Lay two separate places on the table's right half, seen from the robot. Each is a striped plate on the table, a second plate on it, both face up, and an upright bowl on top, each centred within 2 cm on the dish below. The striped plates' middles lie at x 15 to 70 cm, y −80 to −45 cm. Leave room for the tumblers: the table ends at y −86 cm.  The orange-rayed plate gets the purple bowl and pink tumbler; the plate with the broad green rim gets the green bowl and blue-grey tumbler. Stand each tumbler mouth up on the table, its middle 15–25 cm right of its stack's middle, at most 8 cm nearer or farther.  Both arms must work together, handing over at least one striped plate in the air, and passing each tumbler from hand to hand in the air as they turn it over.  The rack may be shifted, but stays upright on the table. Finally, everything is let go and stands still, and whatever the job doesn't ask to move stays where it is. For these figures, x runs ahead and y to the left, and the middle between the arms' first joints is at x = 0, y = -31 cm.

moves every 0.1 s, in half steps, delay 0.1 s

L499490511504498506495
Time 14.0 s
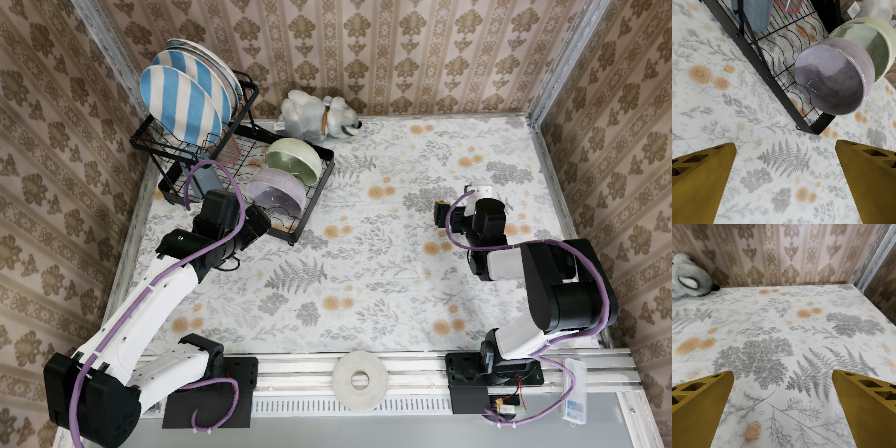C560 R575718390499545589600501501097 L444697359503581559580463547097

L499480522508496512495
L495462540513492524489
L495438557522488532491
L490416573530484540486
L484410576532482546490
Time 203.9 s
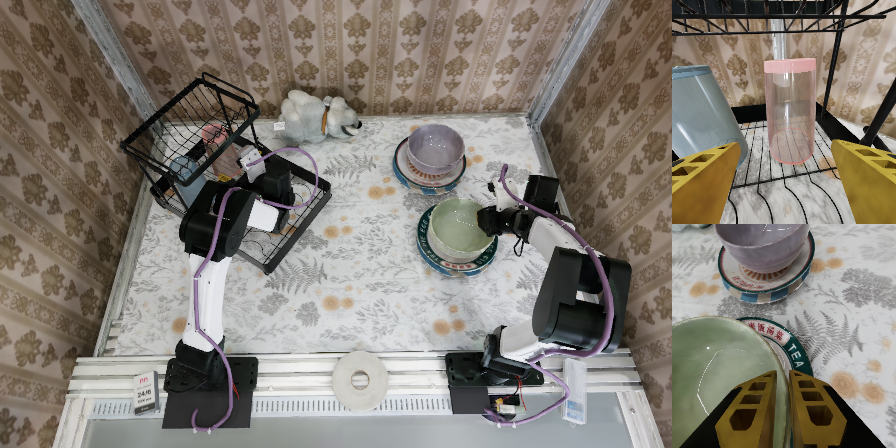C560 R586720380476578559596510525010 L425713420424506564564502576089

R501518503 L468502554504506502500
R502506505503498495491 L473500549502506501500
R501508498500498496521 L473502545501504503500
R501510494497498496521 L473504545
R502512492495498496516 L477508540497504501500
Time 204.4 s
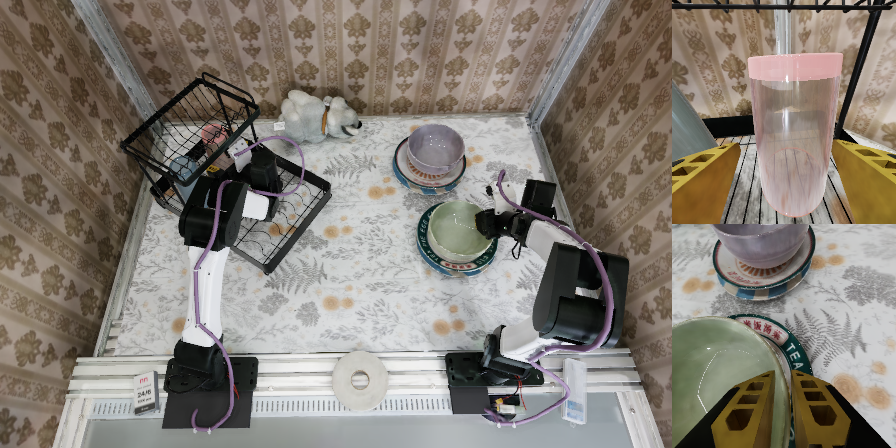C560 R587721381477576561596508526029 L416713429421504562562501579089

R500518487493498497500 L477508536
R502498481492498498500 L488508525496506500500
R504478478494498499500 L500512518493508501500
R504450473496498500500 L510516511490508502500
R502418477 L513518510490508502500
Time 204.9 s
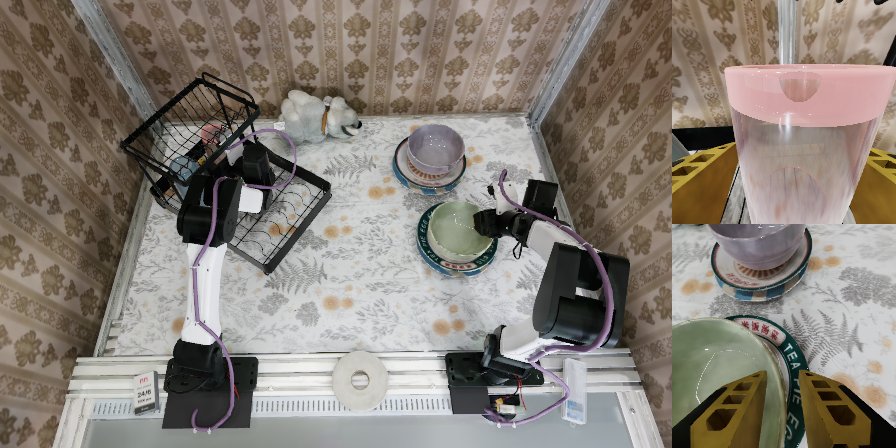C560 R588721380477576561596509525030 L412712432420502560560498580089

R498422481 L511516510490508502500
R490424478499492497500 L511516510491508500466
R482436467497490496500 L511514510491508500466
R478430466498488495500 L512516508491508500481
R466430464508480488506 L510516507491508500481
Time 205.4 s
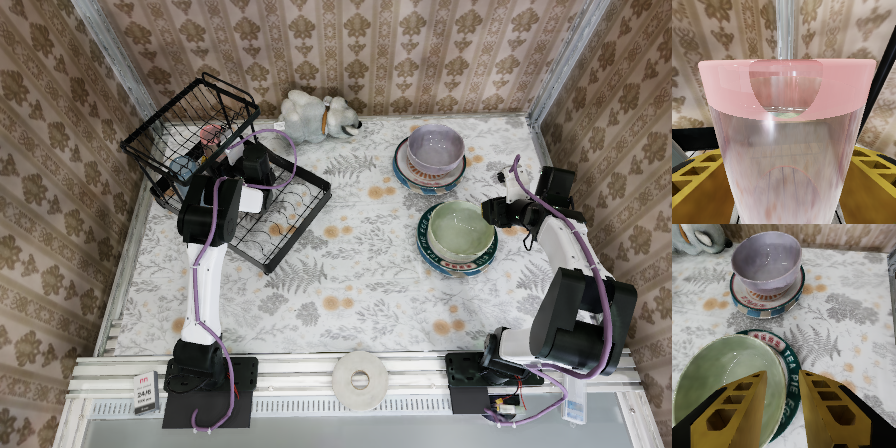C560 R588704380478572565596506526030 L412712433420502561561498580075

R453442458517474482506 L510516507491508500481
R443462451522470477507 L521508499491508500490
R436478448525466474500 L528500491491508500490
R438486453528468473506 L548496478491512500490
R444480463531468470505 L560492466489516499490
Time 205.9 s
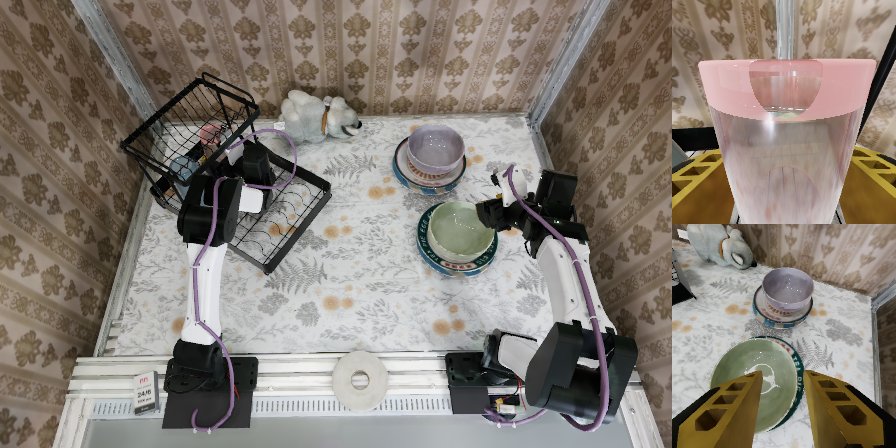C560 R581694374475564573592492538040 L412712433421502561561498579075

R446472468536468470507 L579490458489522499490
R450470470539470469500 L587490455490526498490
R452472471539472469506 L587484450490528498490
R452474471537474469500 L585480445491528496490
R469482481528482473500 L565480460493522497490
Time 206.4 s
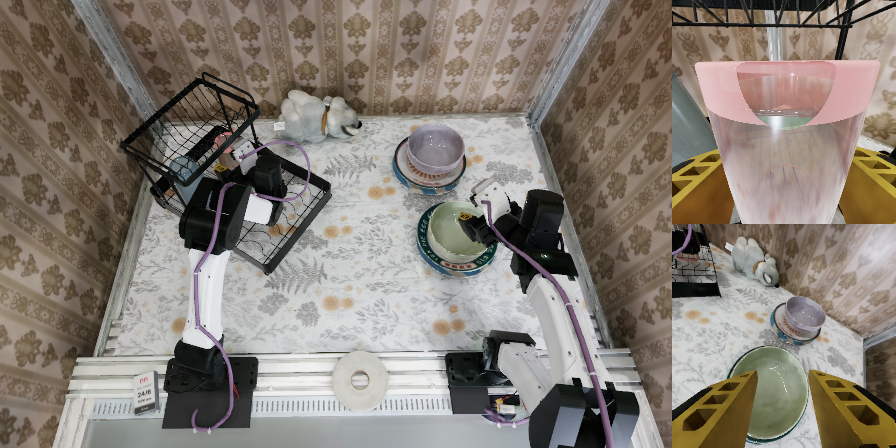C560 R568687368466548581579467552051 L426712423428506569569502572075

R477486483525486474500 L562476456494522495490
R479490484525488474500 L561470449494524493490
R476492480524488476500 L559466444494524493490
R472490480527486475506 L569460442497526492490
R473490483528486473506 L569454442499526488490
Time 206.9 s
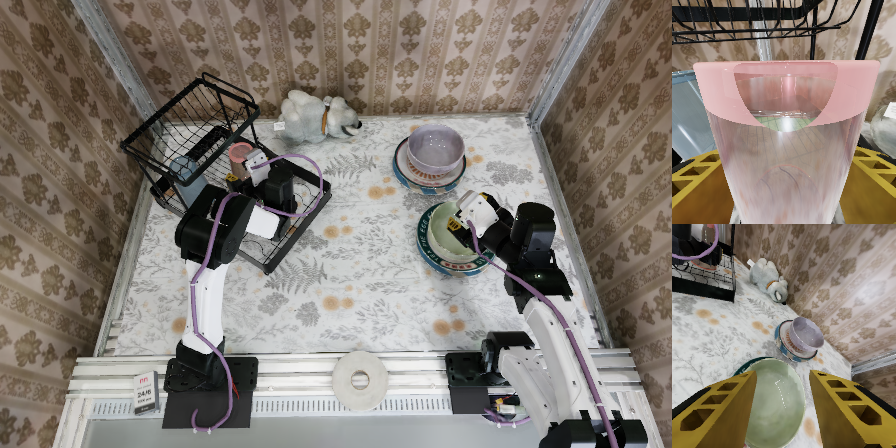C560 R562684364461539583569453555052 L435711415435510575576506565075

R474492484527488475500 L562456443499524488490
R474494484527488475500 L561444445501528483490
R472494485530488474500 L560440446503532479490
R475496486529488476500 L553444452503530479490
R469496486532486475500 L550434459504534473490
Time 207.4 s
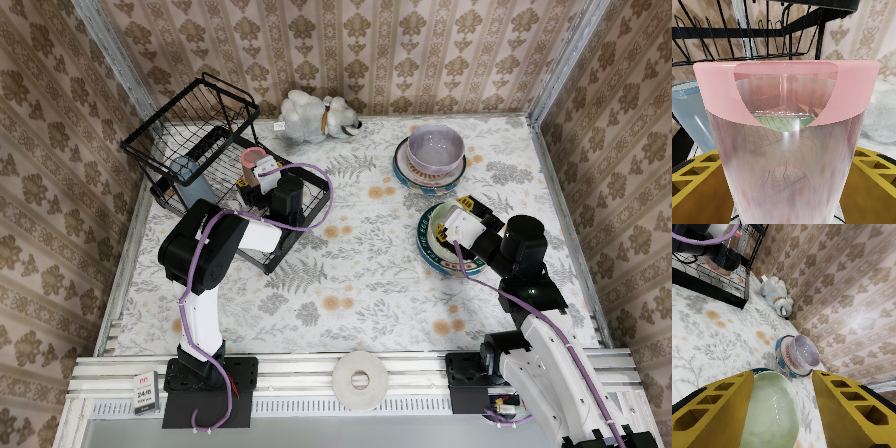C560 R554682361453530583556437554056 L446703405447513584584501553075

R464494483537486473500 L549430466504540467490
R454494481542482471500 L549422466504546462490
R454494481545482470500 L554416465505548460490
R457490484547484471500 L558420465503550460490
R457488484548484472500 L559428463503552461490
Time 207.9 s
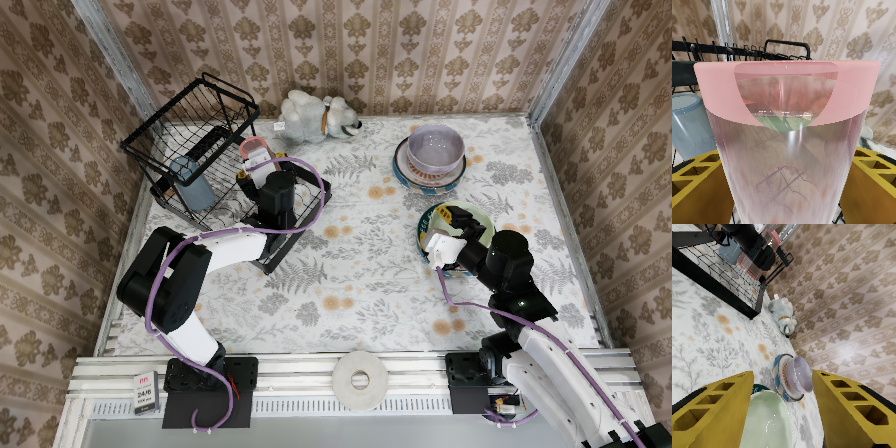C560 R543683356442521579538421548056 L453687401468516593592482535075

R456486486548484472500 L560434462501554461490
R456486486548484472500 L561434460501554461490
R454486485550484473500 L565440460497554459490
R451494486548482472500 L565442460495552458490
R455496488546484473500 L567450461492552456490
